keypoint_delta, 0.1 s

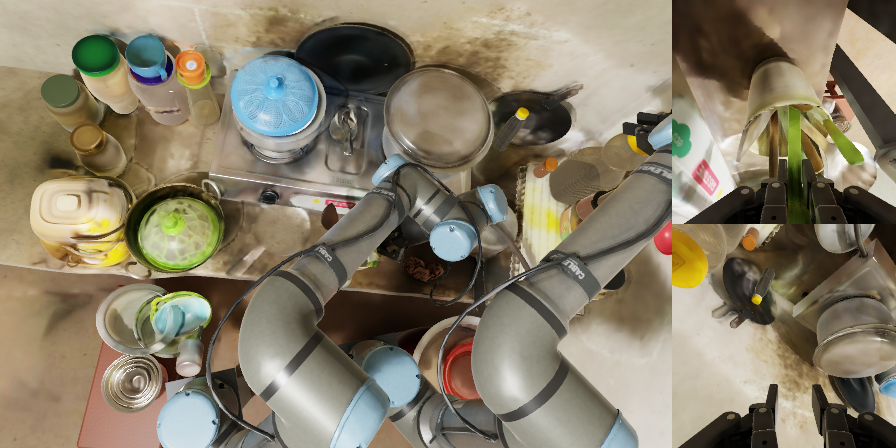R 622 702 406, -34 75 57, -83 5 -56, 33. L 196 1052 260, -63 77 -10, -4 -16 -99, 16. Camera 1203, 11 96 27, 99 -11 0

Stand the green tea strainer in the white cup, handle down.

R500500500496500498503499503 L501509498501502516500497485
